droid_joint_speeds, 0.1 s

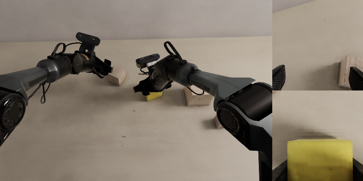R joints 32 126 -89 -5 36 12, 440 -65 34, 33 12 -94, 35 -94 0, 60. L joints -20 122 -80 -11 10 16, 520 138 91, 65 -21 -73, -35 -94 -5, 85. Camera -8 0 684, 56 -1 -83, -1 -100 0

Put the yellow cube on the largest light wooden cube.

[-0.12, -0.45, 0.19, 0.04, 0.26, -0.06, 0.81, 0.00, -0.14, 0.63, 2.80, -0.85, -2.74, 0.14]
